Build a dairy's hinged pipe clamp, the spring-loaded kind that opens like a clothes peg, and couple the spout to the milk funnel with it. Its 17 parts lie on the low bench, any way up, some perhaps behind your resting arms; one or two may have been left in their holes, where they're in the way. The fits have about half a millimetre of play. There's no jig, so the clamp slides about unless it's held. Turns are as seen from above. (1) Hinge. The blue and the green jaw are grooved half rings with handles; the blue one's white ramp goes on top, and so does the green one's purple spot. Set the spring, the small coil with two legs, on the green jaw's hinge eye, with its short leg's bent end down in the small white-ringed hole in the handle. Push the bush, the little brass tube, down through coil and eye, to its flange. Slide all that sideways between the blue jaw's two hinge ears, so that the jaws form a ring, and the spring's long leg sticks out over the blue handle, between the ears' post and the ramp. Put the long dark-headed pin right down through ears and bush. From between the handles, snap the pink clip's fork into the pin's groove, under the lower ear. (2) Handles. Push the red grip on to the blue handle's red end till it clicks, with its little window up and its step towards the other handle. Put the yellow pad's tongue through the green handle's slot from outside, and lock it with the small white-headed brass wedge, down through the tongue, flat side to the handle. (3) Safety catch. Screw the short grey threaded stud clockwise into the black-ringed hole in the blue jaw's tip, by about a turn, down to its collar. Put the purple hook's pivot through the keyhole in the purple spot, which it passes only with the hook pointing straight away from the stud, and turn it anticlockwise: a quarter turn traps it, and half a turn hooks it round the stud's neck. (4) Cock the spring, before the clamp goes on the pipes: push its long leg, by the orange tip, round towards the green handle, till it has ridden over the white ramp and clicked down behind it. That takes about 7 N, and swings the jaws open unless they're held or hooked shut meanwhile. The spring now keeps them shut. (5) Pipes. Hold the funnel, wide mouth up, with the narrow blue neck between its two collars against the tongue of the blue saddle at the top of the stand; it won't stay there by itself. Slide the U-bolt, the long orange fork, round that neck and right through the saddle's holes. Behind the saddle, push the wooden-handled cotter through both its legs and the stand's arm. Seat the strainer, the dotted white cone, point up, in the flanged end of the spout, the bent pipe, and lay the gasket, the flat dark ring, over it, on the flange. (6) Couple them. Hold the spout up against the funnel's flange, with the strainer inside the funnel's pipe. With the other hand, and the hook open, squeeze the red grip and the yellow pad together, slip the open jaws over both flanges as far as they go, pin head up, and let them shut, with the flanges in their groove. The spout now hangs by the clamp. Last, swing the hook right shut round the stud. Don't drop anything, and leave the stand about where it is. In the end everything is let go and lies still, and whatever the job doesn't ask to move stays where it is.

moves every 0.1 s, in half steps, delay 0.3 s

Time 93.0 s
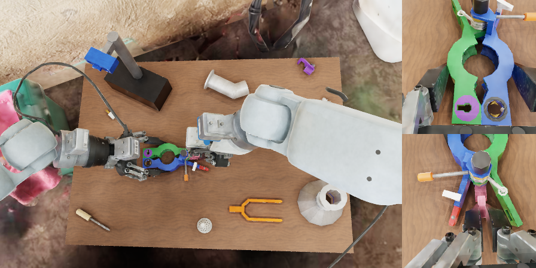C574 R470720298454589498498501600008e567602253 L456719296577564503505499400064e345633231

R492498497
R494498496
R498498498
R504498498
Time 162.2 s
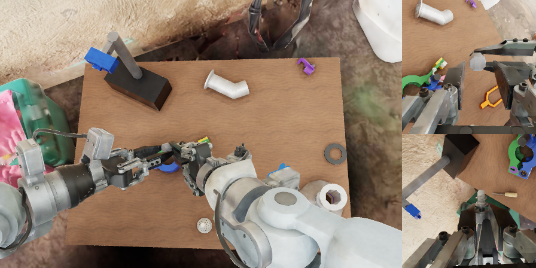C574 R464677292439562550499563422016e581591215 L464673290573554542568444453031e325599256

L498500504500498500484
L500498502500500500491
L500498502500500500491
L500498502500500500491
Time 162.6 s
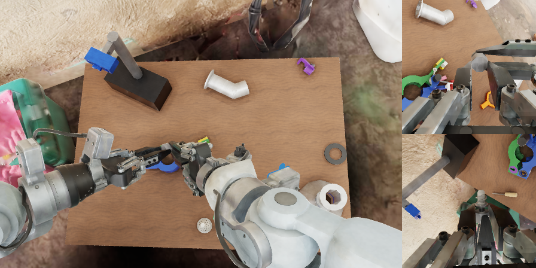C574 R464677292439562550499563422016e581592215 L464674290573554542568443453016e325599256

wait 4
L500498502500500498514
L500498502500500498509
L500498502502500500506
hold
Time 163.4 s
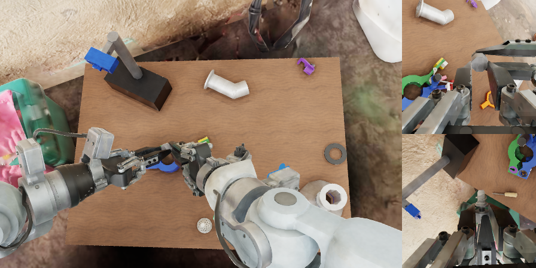C574 R464677292439562550499563422016e581592215 L464674290574554541568443454021e325599256

hold
hold
hold
L498498502
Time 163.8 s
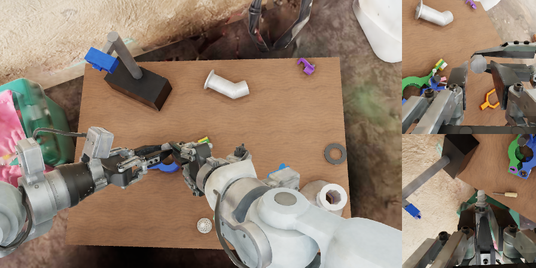C574 R464677292439562550499563422016e581592215 L464673291574553542568443453025e325599256

L500498502500500500482
L500500502500500500482
L500500500498500500489
L500500500498500500491
L500498500500500500491
L500498500500500500491
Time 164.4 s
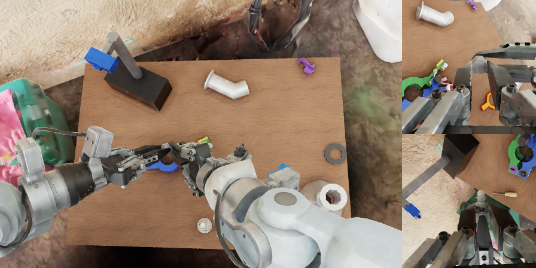C574 R464677292439562550499563422016e581592215 L464673291573554542568443454016e325599256

hold
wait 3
R500500500500500500514
R500500500500500500509
R500500502500500500506
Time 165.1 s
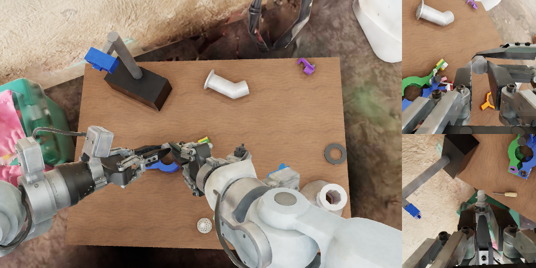C574 R464677292439562550499563422017e581592215 L464673291573554542568443454016e325599256

hold
hold
hold
R513488489 L490518501489494509490
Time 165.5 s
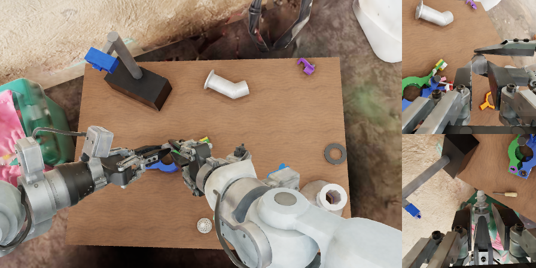C574 R464677292439562550499563422024e582590214 L464673291573554542568443454016e325599256

R525474480 L482532501477488518490
R523486480500492500500e510464471 L484530501473488520490
R517504487500484502500 L486524503473488518490
R518534501502478500504 L484526505475488520490
R515552511504472498500 L484528505475488520490
R511556519504472498506 L484530507476486522490
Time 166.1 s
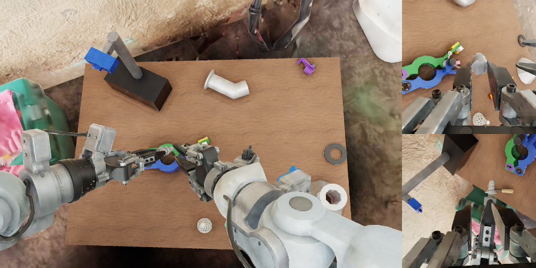C574 R467674289435561547503563422024e583587212 L459681291561571536580446472016e328600259

R511556519504472500500e480556499 L481532509478484524490
R509536513533460486500e486538495 L482532507480484524490e540530523
R511516511560450472500 L480534507478482524490e542532521
R502500500566446469500 L482534505478480524490
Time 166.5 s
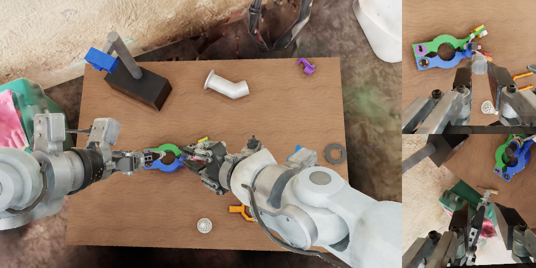C574 R468684290426559533520565427030e582590212 L455687290544586526590457490016e334603265

R500498498566446469500 L481534509480482524490
R498500496566444469500 L480534507482482525490
R496498496566442471500 L479536512484480527490
R500500498566444471500 L482536507482480525490
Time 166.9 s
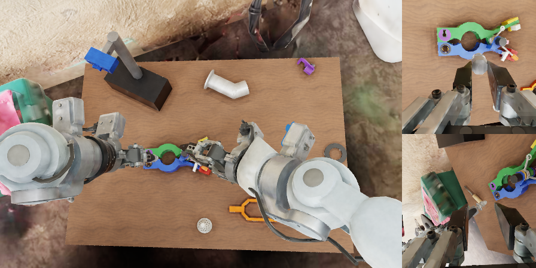C574 R470686293428561533557579479031e581593213 L451694290526596515596473508016e343608271

R504502500566446469500 L478536508482480527490
R502500498566444469500 L481538509488482523490e551494538
R500498498566444469500e500500500 L487542509491486517490e543488537
R500500498566446469500e500502498 L486530507495494510490
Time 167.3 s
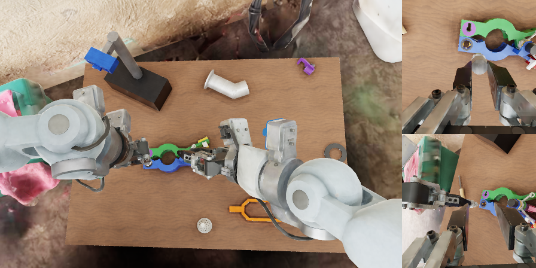C574 R469685293427560533568554551031e581592214 L446702291503600502597496525016e354611277

R498500498568446471500 L494514502
R496522502541454487500 Le505478520
R500544506514466501500 Le506472524
R511538515504484502500 L498500504
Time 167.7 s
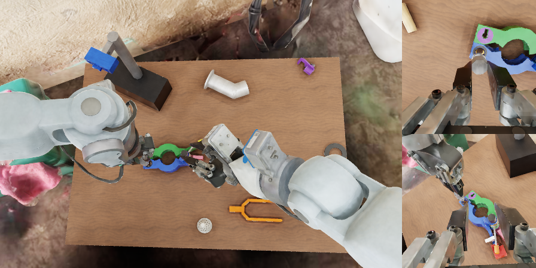C574 R469685294428560534548509587031e581593215 L444706292498600499595503530016e359609282

R511536513504488502500
R503532508506482504500
R507536510504484504500 Le505484514
R509526509502490502500 Le505480516
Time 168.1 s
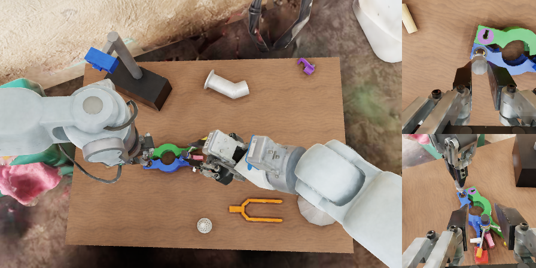C574 R468691295421557524531503595031e578598218 L444706292497600499595503530016e360606284

R504524506502494502500 L498502504
R498518504
R498518502500496500500
R498516500500494500500
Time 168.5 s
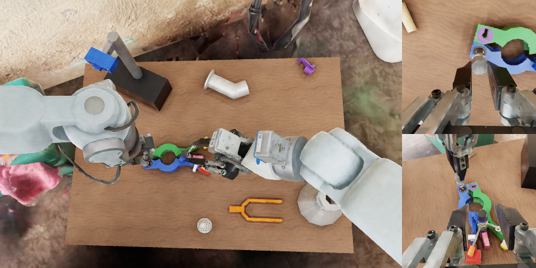C574 R469696296418554519523501597031e576603221 L444706292498600499595503530016e360605286

R496516502502494502500
R498516502 Le503490508
R500512500 Le503488508
R500506498
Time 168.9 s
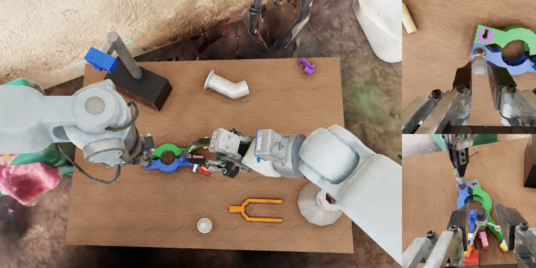C574 R468699296417553517519500598031e574606223 L444707292497600499595503530016e360604286

hold
hold
hold
hold
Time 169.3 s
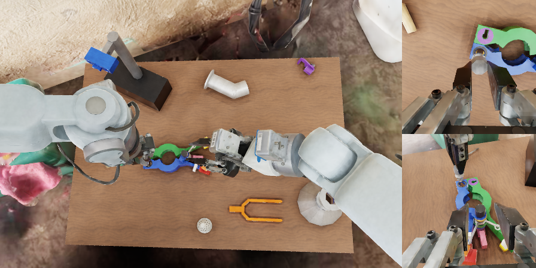C574 R468701297417553516519500598031e573608223 L444707292497600499595503530017e361603287

hold
R494512502
R488522503
R486524503
R492518505
R494514504
R496514502
R494514502
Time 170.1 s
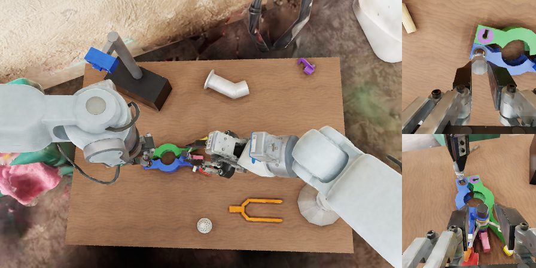C574 R465705297417553516519500598031e571611224 L444707292497600499595503530017e361603287

R494514502
R494512502
R496508502
R498504502
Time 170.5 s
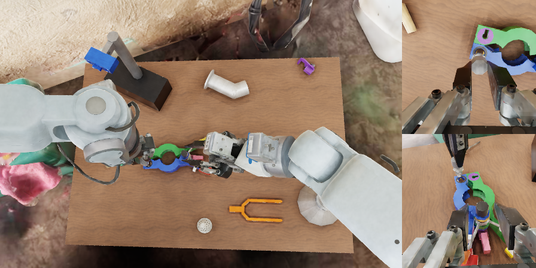C574 R464707297417553516519500598031e569613225 L444707292497600499595503530017e361603287

hold
hold
R500500502500498500470
R500500500500498500470
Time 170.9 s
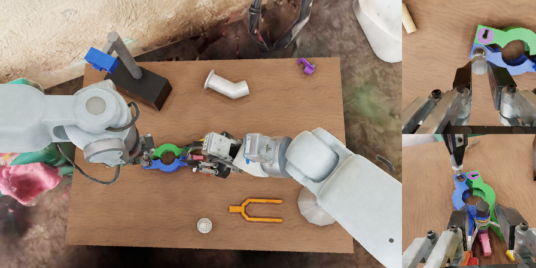C574 R464709297417553516519500598031e568614225 L444707292497600499595503530017e361603287

R500500500500500500481
R500500500500500500487
R500500500500500500487
R500500500500500500487
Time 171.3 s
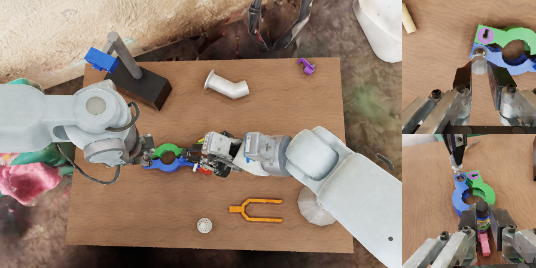C574 R464709298417553516518500598014e568614226 L444707292497600499595503530017e361603287

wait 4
L500504502
L500508504
L500510504
L500510500
L500510498
L500510498
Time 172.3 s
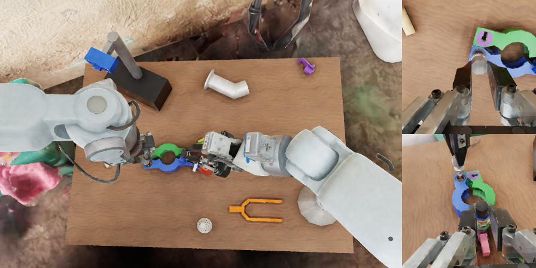C574 R464709298417553516518500598014e568614226 L445708293498600499595503530017e361603287

L500508498
L498508498
L498506498
L500506498
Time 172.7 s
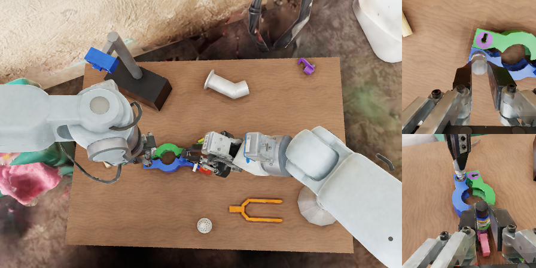C574 R464709298417553516518500598015e568614226 L445709293498600499595503530017e361604287

L500506498
L498506498
L498506498
L498506498
L498506498
L498506498
L498506498
L498506498
L498506498
L498506498
L498506498
L498500496500500498490
L498496496
L500492494
L502490496500500498490
L500496498
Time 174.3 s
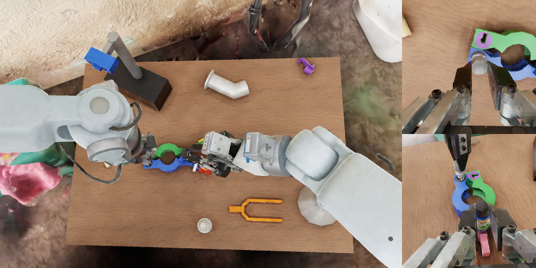C574 R464709298417553516518500598015e568614226 L445709293498600499595502530016e361604287

L498502500
L500504500
L498506500
L498508500
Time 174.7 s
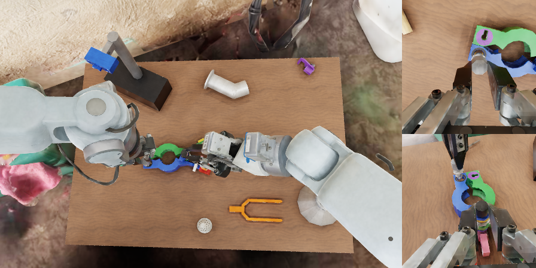C574 R464709298417553516518500598015e568614226 L445708292499600499595501530016e360604286

L498510498
L498506498
L498504498
hold
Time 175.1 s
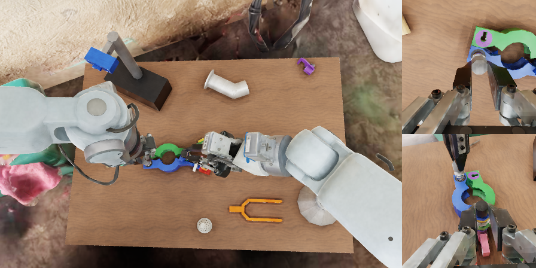C574 R464709298417553516518500598015e568614226 L445710292499600499595501530016e360604286

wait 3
L500504498500502498490
L498504500502502498490
L500504500502546498490
L500506498502592498490
L498506498500608500490
